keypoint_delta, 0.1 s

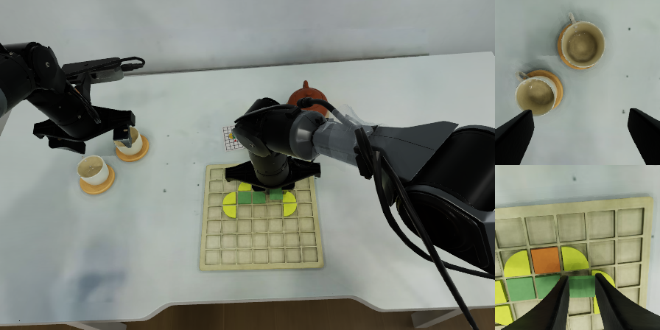R 13 598 326, 8 99 11, 100 -8 -3, 24. L -301 510 383, 1 98 17, 100 -3 8, 83. Camera 630, -6 84 53, 100 7 0

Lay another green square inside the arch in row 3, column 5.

R498498501512499504489501506 L500500500505500500496500500
